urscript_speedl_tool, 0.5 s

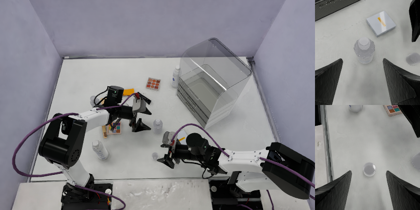R 19 870 296, -91 36 22, 24 1 97, 60. L -33 853 442, 95 31 -1, -1 0 -100, 74. Camera 951, 0 85 52, 100 -1 0

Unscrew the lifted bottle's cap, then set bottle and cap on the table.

speedl(in_tool([0.003, 0.000, 0.001, 0.00, 0.00, 0.00]), a=5) # right
rq_move(76) # right
speedl(in_tool([-0.002, 0.000, 0.000, 0.00, 0.00, 0.00]), a=5) # left
rq_move(37) # left
